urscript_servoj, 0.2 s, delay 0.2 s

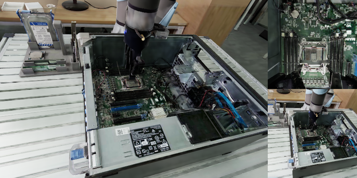R joints 56 -101 141 -130 -90 57, 335 -66 83, -1 0 -100, 100 -1 -1, 50. Camera 692 -204 410, -62 28 -73, 26 95 15
servoj([0.9839, -1.7682, 2.4620, -2.2693, -1.5785, 1.0014])
rq_move(111)

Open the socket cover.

servoj([0.9699, -1.7655, 2.4618, -2.2717, -1.5798, 0.9872])
